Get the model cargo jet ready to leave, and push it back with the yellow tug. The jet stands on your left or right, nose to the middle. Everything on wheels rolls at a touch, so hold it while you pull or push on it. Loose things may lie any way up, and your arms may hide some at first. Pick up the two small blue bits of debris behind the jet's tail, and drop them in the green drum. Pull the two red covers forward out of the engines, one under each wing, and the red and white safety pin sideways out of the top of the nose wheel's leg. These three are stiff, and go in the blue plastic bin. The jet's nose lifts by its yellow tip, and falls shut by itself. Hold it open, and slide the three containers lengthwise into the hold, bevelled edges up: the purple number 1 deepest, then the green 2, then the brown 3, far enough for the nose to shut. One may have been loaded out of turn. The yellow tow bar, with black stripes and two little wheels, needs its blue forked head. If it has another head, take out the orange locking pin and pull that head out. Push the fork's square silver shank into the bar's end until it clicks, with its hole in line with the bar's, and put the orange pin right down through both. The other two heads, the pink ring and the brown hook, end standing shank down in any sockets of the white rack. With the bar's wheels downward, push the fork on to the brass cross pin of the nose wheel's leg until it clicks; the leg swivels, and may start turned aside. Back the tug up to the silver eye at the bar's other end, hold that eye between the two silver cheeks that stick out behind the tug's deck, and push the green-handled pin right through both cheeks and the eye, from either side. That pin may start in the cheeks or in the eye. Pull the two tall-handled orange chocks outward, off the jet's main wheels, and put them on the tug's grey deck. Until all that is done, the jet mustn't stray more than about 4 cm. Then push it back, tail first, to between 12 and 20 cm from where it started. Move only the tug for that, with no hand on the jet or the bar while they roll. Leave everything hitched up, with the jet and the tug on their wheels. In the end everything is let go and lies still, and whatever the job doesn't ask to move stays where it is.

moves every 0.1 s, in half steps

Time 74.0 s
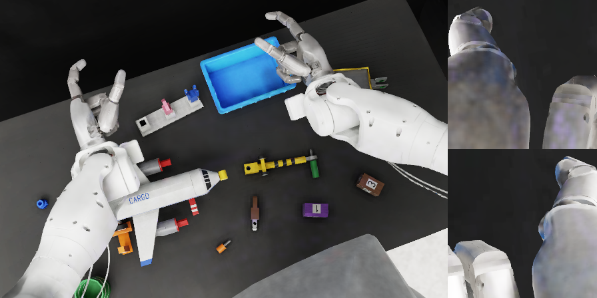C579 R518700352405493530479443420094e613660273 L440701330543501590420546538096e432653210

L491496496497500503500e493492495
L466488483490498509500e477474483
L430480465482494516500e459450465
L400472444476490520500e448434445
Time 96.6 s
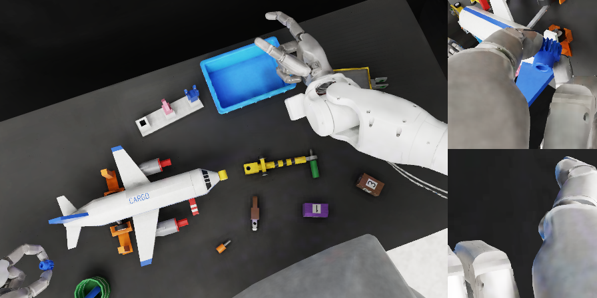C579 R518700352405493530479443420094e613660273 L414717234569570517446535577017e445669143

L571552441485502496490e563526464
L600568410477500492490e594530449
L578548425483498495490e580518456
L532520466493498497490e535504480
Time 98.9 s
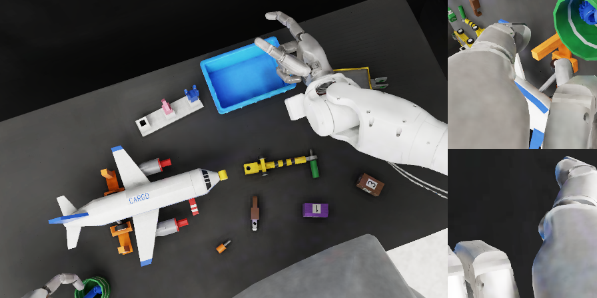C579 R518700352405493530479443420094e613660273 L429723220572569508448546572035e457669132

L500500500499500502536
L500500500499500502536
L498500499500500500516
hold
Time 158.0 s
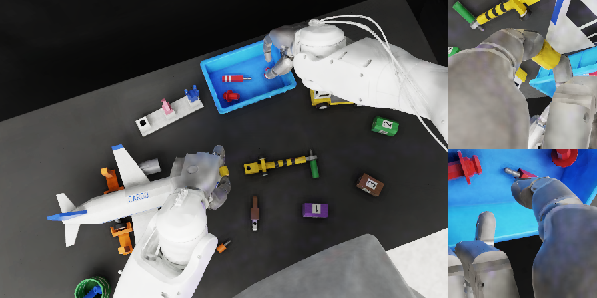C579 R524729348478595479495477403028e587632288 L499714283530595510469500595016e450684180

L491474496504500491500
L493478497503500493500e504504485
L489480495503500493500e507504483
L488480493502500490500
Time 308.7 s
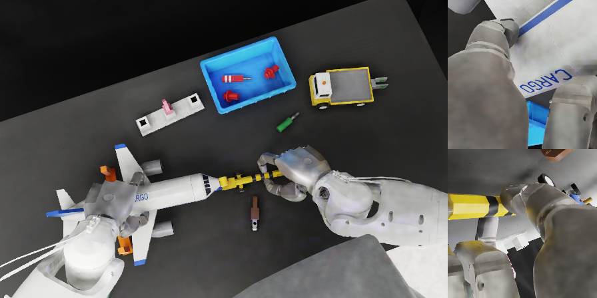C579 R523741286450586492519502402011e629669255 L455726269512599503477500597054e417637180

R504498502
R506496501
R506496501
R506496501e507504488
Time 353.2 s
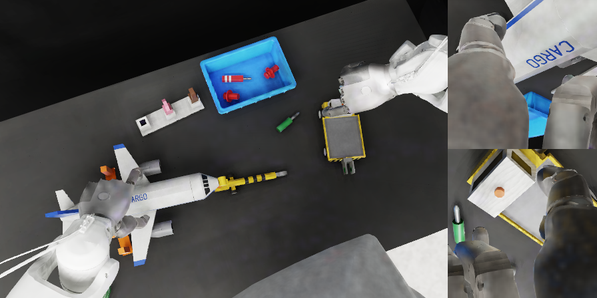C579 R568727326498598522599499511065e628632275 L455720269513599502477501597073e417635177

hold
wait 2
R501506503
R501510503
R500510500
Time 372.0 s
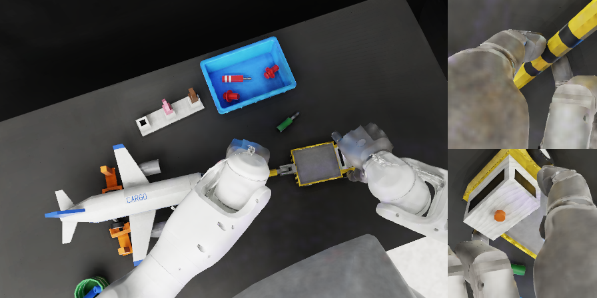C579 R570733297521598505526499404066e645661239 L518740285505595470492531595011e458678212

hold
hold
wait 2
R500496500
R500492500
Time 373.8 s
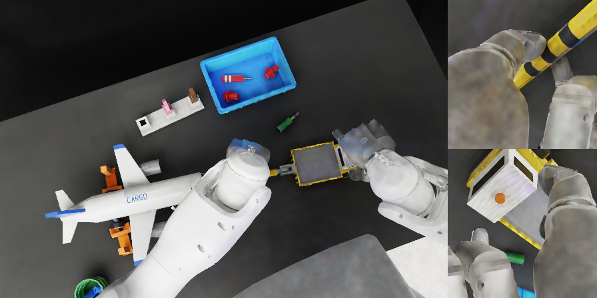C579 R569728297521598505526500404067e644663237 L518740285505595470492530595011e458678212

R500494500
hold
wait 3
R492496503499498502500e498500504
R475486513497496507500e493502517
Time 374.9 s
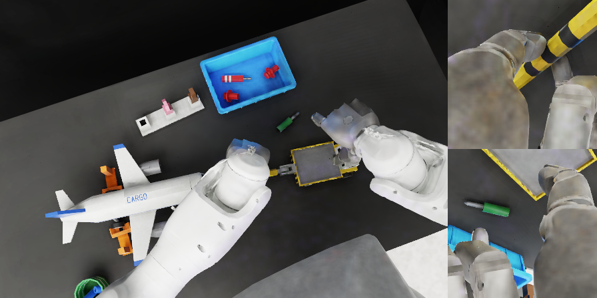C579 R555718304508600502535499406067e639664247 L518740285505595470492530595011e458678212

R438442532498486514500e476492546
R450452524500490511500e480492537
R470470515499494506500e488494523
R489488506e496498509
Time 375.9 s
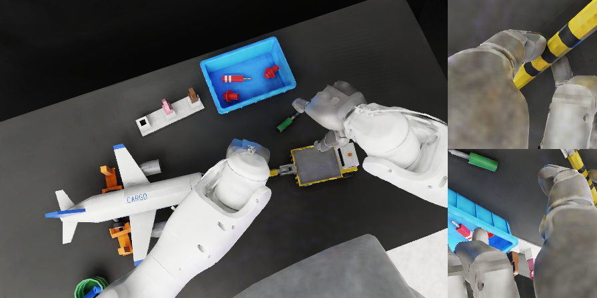C579 R545711308501600500542499409067e635662255 L518740285505595470492530595011e458678212

R464548508495488507500e480502522
R454566511497484507500e471502531
R452574514498480506500e464500539
R460574518499478502500e460494542
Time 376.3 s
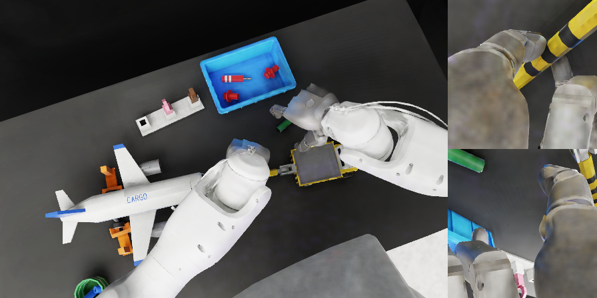C579 R536727310498600496554498416067e628662262 L518740285505595470492530595011e458678212

R472568520503476499500e461490540
R482556523505476498500e465488535
R491542520505480498500e473488528
R498522514505488498500e484490517
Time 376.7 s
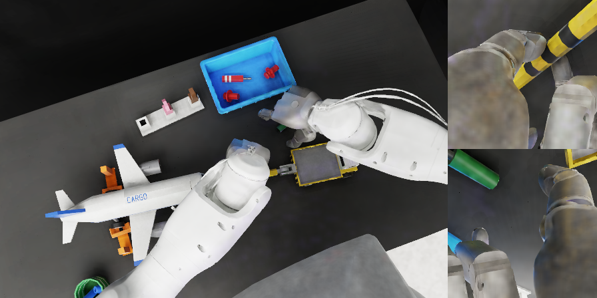C579 R533738314500600499567499425067e622660268 L518740285505595470492530595011e458678212

R499506506e495496507
hold
hold
hold
hold
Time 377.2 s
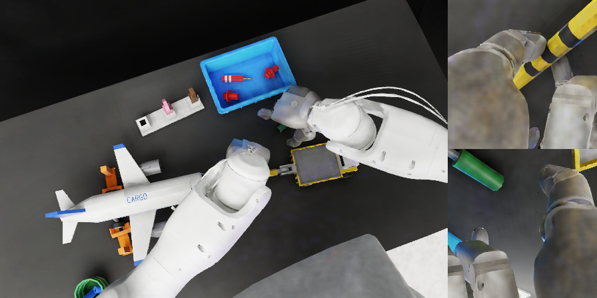C579 R533739315500600500567500426067e621660269 L518740285505595470492530595011e458678212

R499504502500500500478
R501508503500498500478
R501510503500496500483
R501510503499496502491
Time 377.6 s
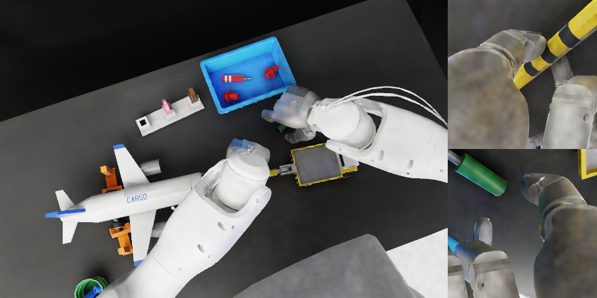C579 R533741315500600500569500427038e621660269 L518740285505595470492530595011e458678212

R500508500499498502490
R500508500500500500494
R500510500
R502508501e494492508
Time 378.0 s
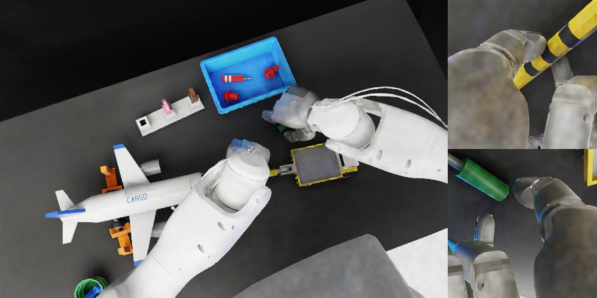C579 R533743315500600499569500428030e620661269 L518740285505595470492530595011e458678212

R502506501e496490509
R500504504500500500495
R500508500500500500495
R498506499
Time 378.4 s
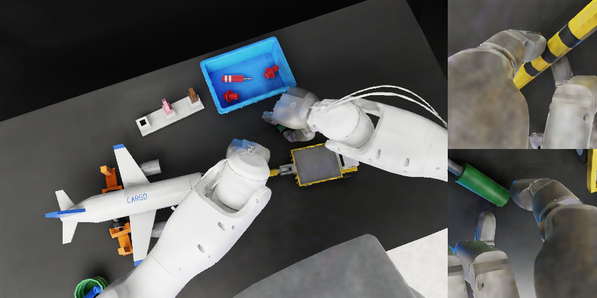C579 R533744315500600499569500428025e619660270 L518740285505595470492530595011e458678212

R500506500
R500508500
R500508500
R500508500
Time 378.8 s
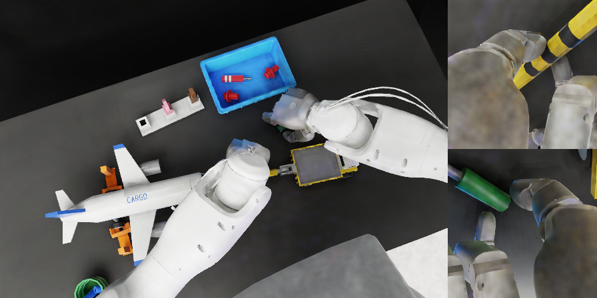C579 R533745315500600500569500428025e619660270 L518740285505595470492530595011e458678212

R500508500
R501506498
R501502498500500500476
R500500500500500500476e498492506
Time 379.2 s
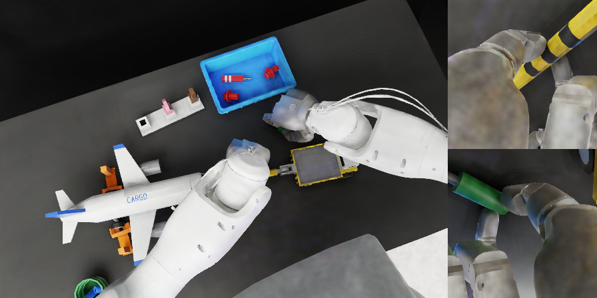C579 R533746315500600499569500428011e618661270 L518740285505595470492530595011e458678212

R500500500500500500492e498492506
R502500501500500500492
R501500503500500500492
hold
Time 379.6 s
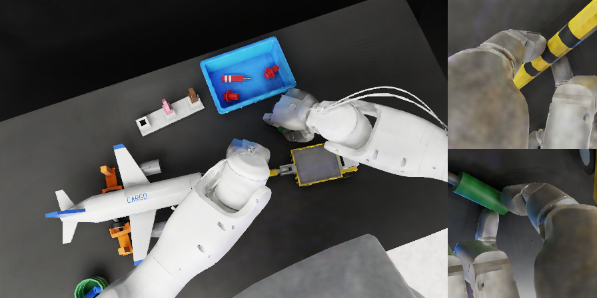C579 R533746315500600499569500428011e618660271 L518740285505595470492530595011e458678212

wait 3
R498498499e500498500
R494494498497506503492e501496503
R487486499494510508492e500492504
R483480499490514513492e501488507
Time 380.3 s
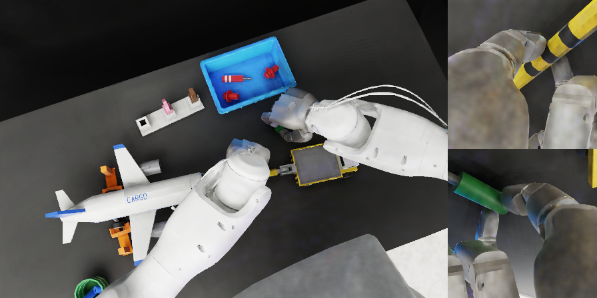C579 R531744315495600495566500424011e618659272 L518740285505595470492530595011e458678212

R480476500487518514492e501486507
R478472501487522516492e501484509
R480470502484526517492e502480510
R483468504482528516492e502478510
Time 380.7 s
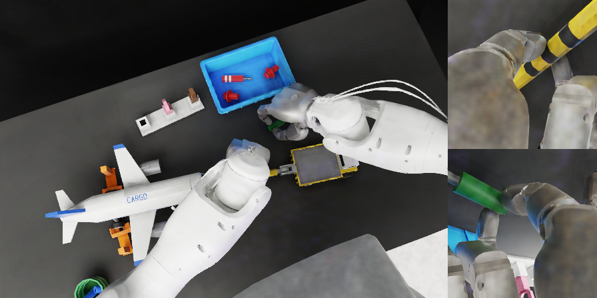C579 R526738314481597485551497414011e618655274 L518740285505595470492530595011e458678212

R485468504481530518492e502478510
R489470506480532515492e502478510
R493474506477534512492e502478510
R498476506477534512492e503478508
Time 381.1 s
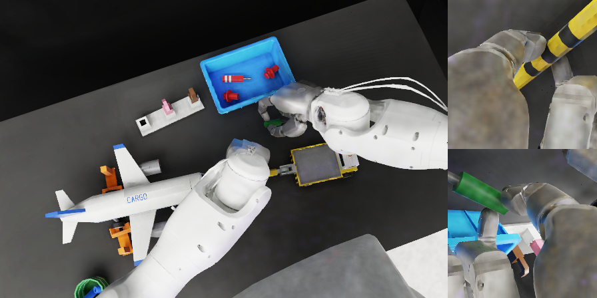C579 R524732315465590476529486405011e619650276 L518740285505595470492530595011e458678212

R502480505478534510492e504478506
R505484504478532506492e504480506
R507486503479528504492e502482505
R507490503481524503492e502484505
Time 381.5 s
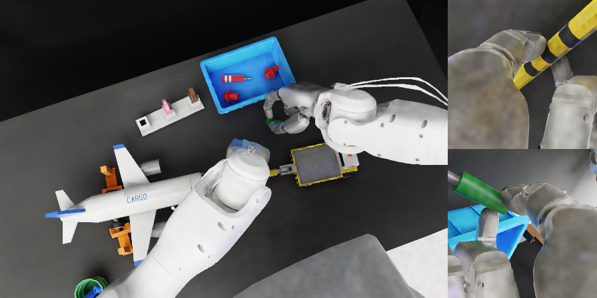C579 R525729315454584470507470405011e619646277 L518740285505595470492530595011e458678212

R507494503486520503492e503486503
R506494501490516502492e504490502
R504496500494510499492e502494501
Re500498500
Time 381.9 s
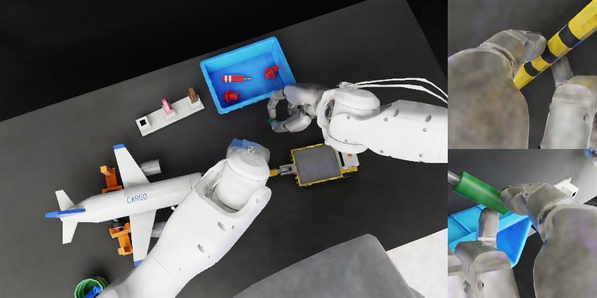C579 R526728316451581469498464407011e620644278 L518740285505595470492530595011e458678212

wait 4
Re500500500
R497502497495504502492e497500501
R493504495489510504492e494498504
R493504497487514505492e491496505
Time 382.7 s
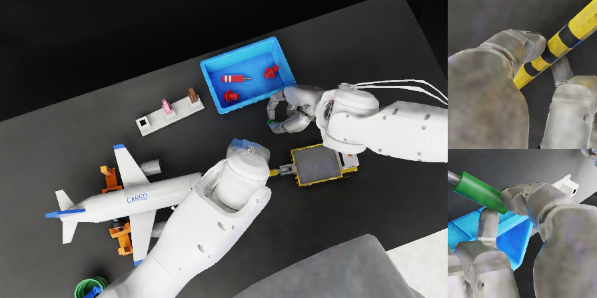C579 R525729315447578467494458409011e619644278 L518740285505595470492530595011e458678212

R492504494484518506492e491494507
R490506493481522505492e488492508
R492506494477526503492e484492511
R494508493477528503492e484490511
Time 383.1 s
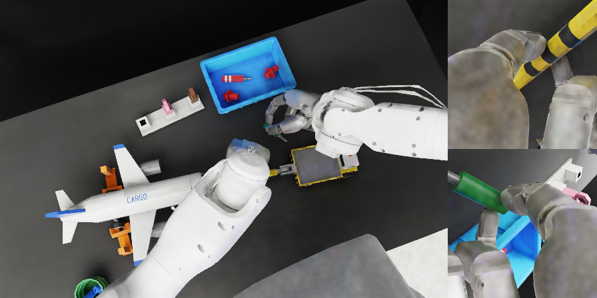C579 R524730313438571465480443420011e616642280 L518740285505595470492530595011e458678212

R498510495475530502492e483488510
R502512496474534500492e483488510
R503514497475536498492e483488510
R505514498475534498492e481488509
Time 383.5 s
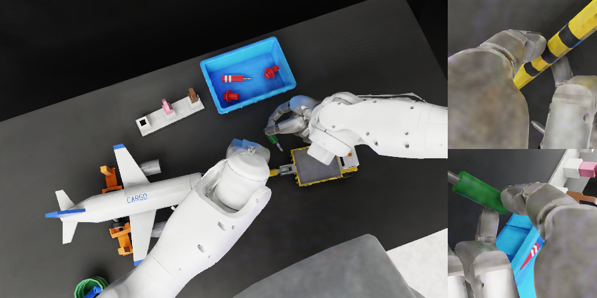C579 R524733312430564469461429441011e612640282 L518740285505595470492530595011e458678212

R510514498474534495492e483486510
R514514497476534494492e483486510
R514514497479532493492e483486508
R515512500479530493492e484488506
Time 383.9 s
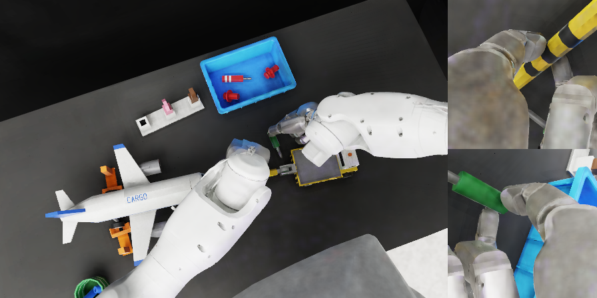C579 R527737311426562476446422468011e609637284 L518740285505595470492530595011e458678212

R516510498482528492492e487488505
R514510497486524492492e489490506
R512508497489518495492e489492504
R509504499493514497492e494492504
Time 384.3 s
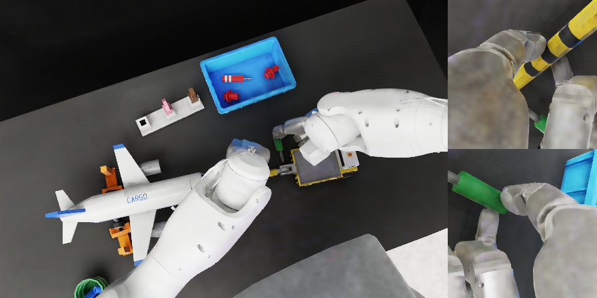C579 R530739310425563482438423486011e606635285 L518740285505595470492530595011e458678212

R504500502496508498492e497496503
Re497498501
hold
hold
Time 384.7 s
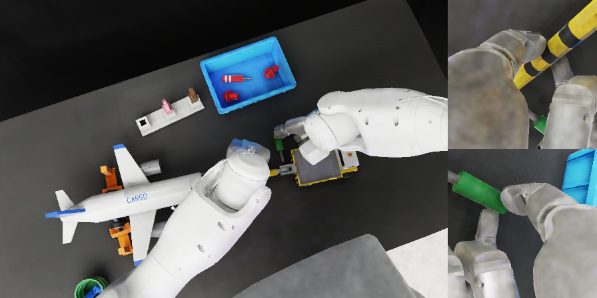C579 R531739310425564483437423488011e606634285 L518740285505595470492530595011e458678212

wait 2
R501500498
R500498496
R498498495
R500498496503500499492e482480505
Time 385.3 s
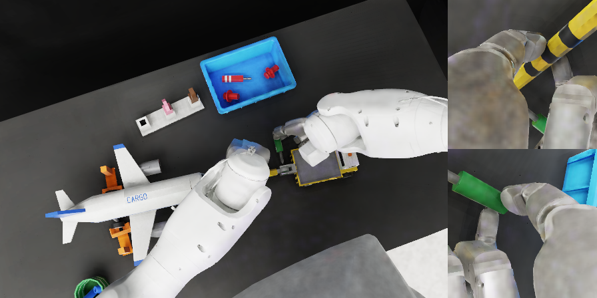C579 R531739309425564483437423488011e606634285 L518740285505595470492530595011e458678212

R501498494e479476508 L500498500499500497500
R496496498
hold
hold
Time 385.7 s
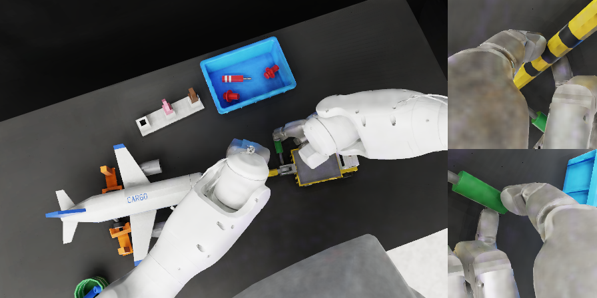C579 R530738308425564483437423487011e603631286 L519740285506595470493531595011e458678212

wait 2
R502500496
R502500494
R502500496e488488503
R502500496e485484504
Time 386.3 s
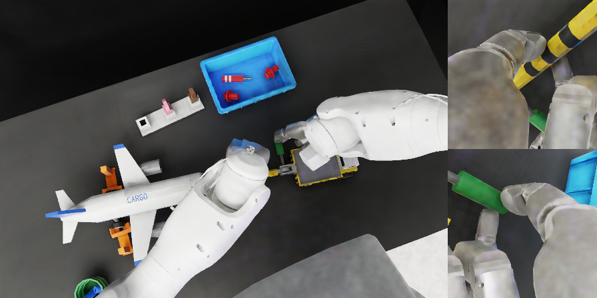C579 R531738307425564483437423488011e603630286 L519740285506595469493531595011e458678212

R499498493
R501500494
hold
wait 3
R502500496
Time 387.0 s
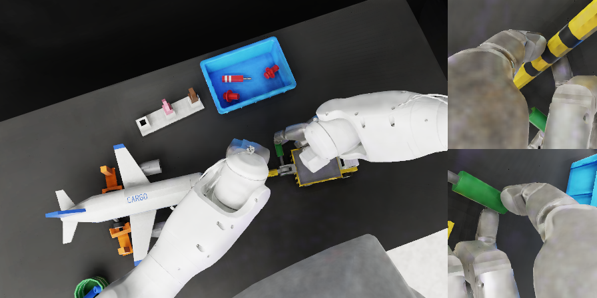C579 R531738306425564483437423487011e602629286 L519740285506595469493531595011e458678212

R502500494
R501500494
R501498494
R502498494e490488502
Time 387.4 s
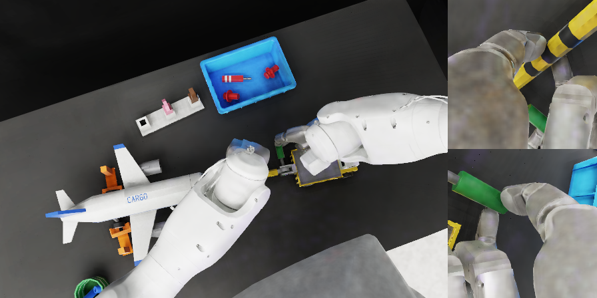C579 R531738305425564484437423488011e603629286 L519740285507595469493531595011e458678212

R501500494e488488503
R499498493
R499500491
R499500493
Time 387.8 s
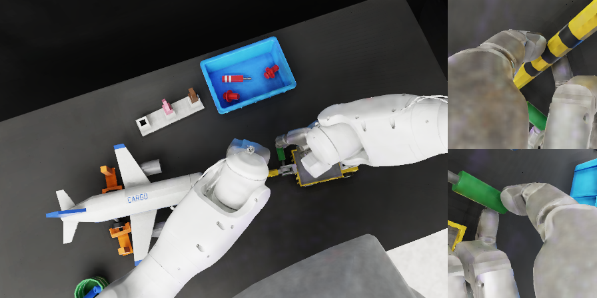C579 R532738304425564484437423487011e602627287 L519740285507595469493531595011e458678212

hold
hold
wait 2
R500500496
R501500494
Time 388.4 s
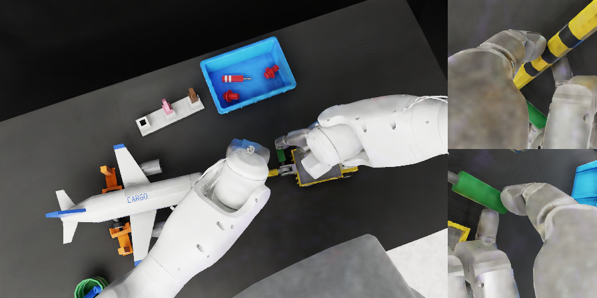C579 R532738303425564483437423487011e602627287 L519740285507595469493531595011e458678212

R501500492
R501500494
R502500496
R502500494
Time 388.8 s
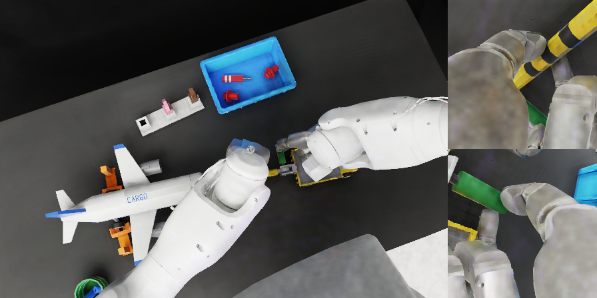C579 R532738302425564483437423487011e602627287 L519740285507595470493531595011e458678212

R501498494
R500498496e493492501
R502500496e493492501
R501500494
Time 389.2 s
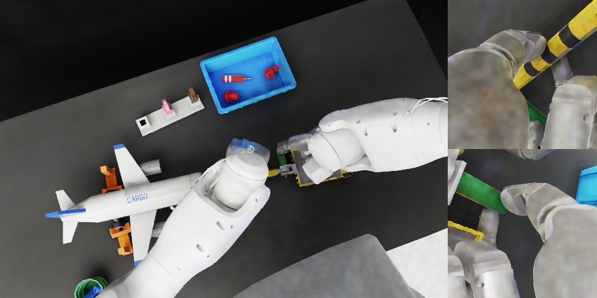C579 R532738301425564483437423487011e602626287 L519740285507595470493531595011e458678212

R501500494
R502500496
hold
hold
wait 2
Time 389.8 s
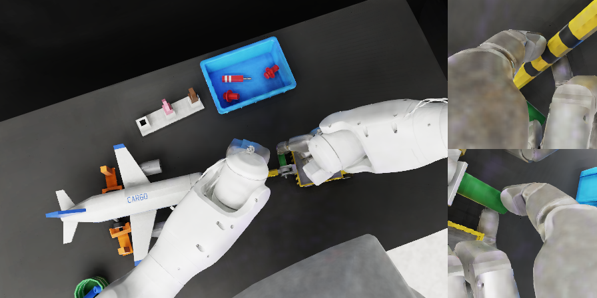C579 R532738301425564484437423487011e602626287 L519740285507595469493531595011e458678212

R499500497500500500518 L500500500502500501522
R499500497500500500518 L500500500502500501522
R500500500500500500511 L502500501500500500511
hold
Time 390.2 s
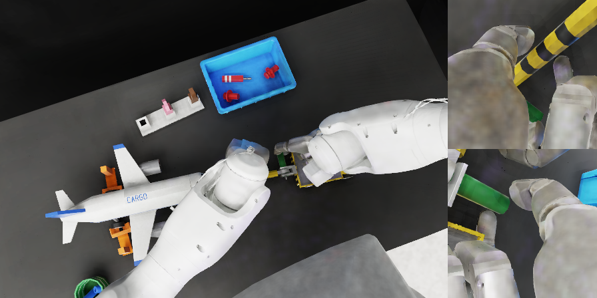C579 R532738300425564483437423488024e602626287 L518740285506595470493530595028e458678212

hold
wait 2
R499498506 L496496498
R500498511 L494492499
R498498510 L491492501
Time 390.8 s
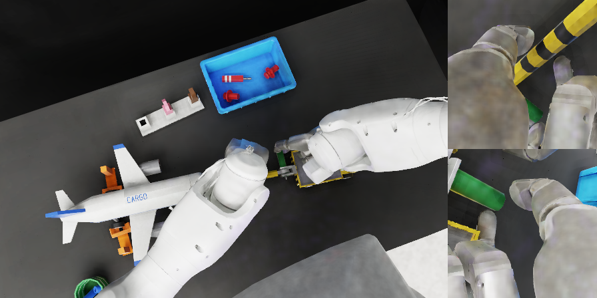C579 R532738301425564483437423488024e602626287 L518739285506595470493530595028e458678212

R498498510 L493494501
R498498510 L493496501
R497498507 L493494501
R498498506 L493494501
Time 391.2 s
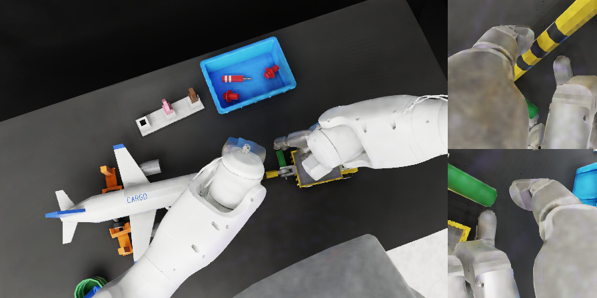C579 R532738303425564483437423488024e601626287 L516738286506595470493530595028e456677211

R498498506 L496496500
R499496506 L497496501
R499496506 L497496501
R499496508e488490502 L496496500
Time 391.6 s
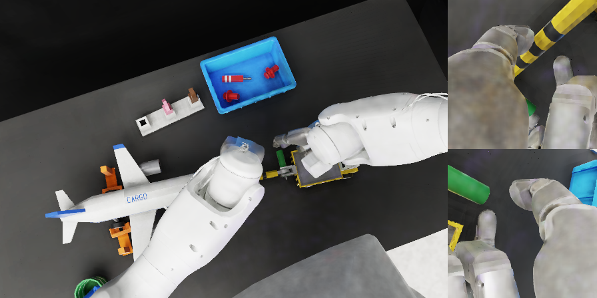C579 R532737304425564483437423488024e601625287 L515737286506595470493530595028e456677212

R497496507e486490503 L496496500e489490506
R497496507 L496496500e488488508
R499496506 L495496502
R499496506 L496496500
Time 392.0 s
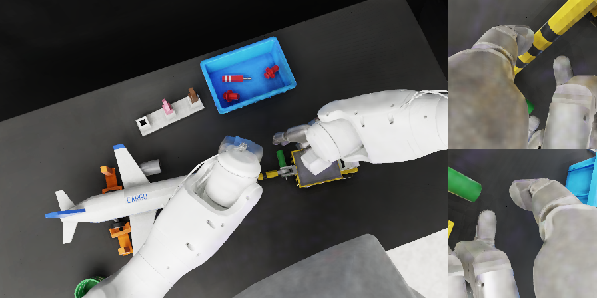C579 R531736305425564483437423488024e599624287 L514736286506595470493531595028e454676212

R498496506 L497496501
hold
hold
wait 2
L498488504
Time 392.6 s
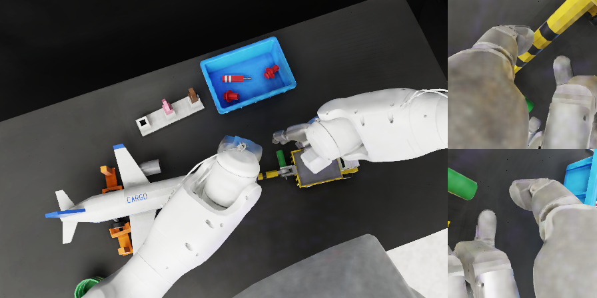C579 R531736306425564483437423487024e599624287 L514735286506595470493531595028e454675212

L498478506
L497474507
L497474507
L498484506
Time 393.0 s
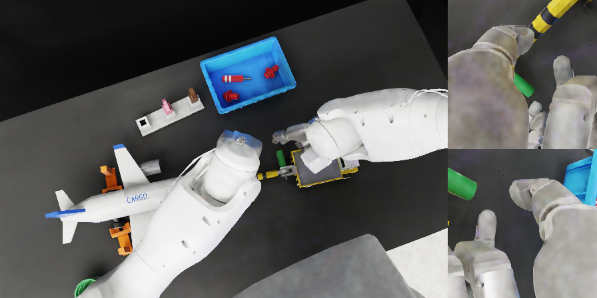C579 R531736306425564483437423487024e599624287 L514730288506595470493531595028e453674213

L492484499501498498500
L486478496503498497500e476486494
L485480496503498499500e474484495
L482478497503496499500
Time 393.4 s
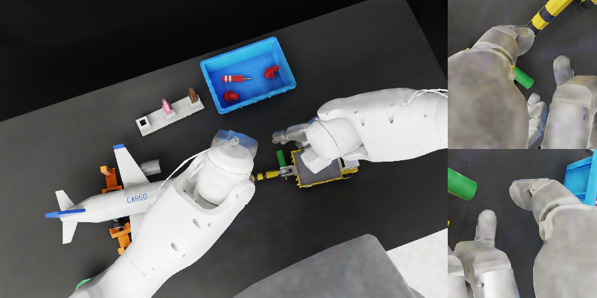C579 R531736306425564483437423487024e599624287 L511726287508596472492529595028e449672212

L485478496503496497500
L485480494
L489486495
L487490494503498499500e476484494
